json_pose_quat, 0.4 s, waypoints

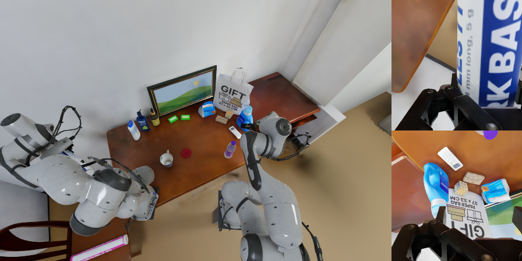R 368 -341 408, 53 9 -84, -2 100 9, 89. L 111 683 371, -2 1 -100, -87 49 3, 68. Camera -197 -36 1244, 52 2 -85, 7 -100 2
{"right": {"position": [0.368, -0.341, 0.408], "rotation": [0.278, 0.002, 0.959, 0.046], "gripper": 0.089}, "left": {"position": [0.111, 0.683, 0.371], "rotation": [0.008, 0.505, -0.863, -0.010], "gripper": 0.068}}

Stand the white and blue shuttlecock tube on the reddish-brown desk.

{"right": {"position": [0.449, -0.270, 0.450], "rotation": [0.352, 0.025, 0.905, 0.237]}, "left": {"position": [0.270, 0.609, 0.418], "rotation": [-0.002, 0.269, -0.963, 0.000], "gripper": 0.055}}
